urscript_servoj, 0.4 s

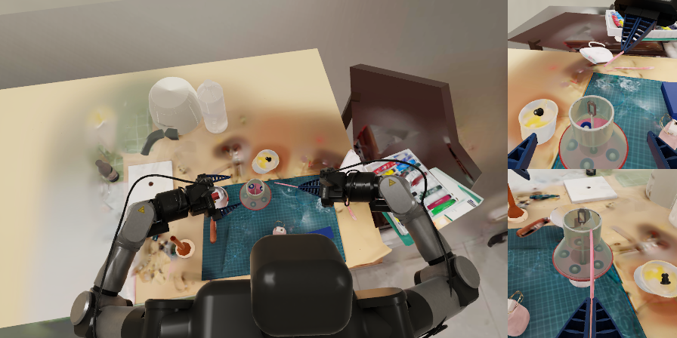R joints -23 -58 16 -98 69 -59 18, 397 -121 172, 20 85 -48, 98 -20 7, 2. L joints -11 49 -8 -108 -69 -53 -23, 382 101 199, 33 -89 -30, -94 -34 -2, 88. Camera 19 37 1217, 39 -1 -92, -3 -100 -1
servoj([-0.3934, -1.0084, 0.2841, -1.7129, 1.1958, -1.0382, 0.3142]) # right
rq_move(251) # right
servoj([-0.1863, 0.8607, -0.1440, -1.8910, -1.2111, -0.9283, -0.3938]) # left
rq_move(32) # left

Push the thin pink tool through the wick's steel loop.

servoj([-0.7054, -0.9873, 0.4890, -1.6437, 1.3274, -1.1687, 0.5252]) # right
rq_move(255) # right
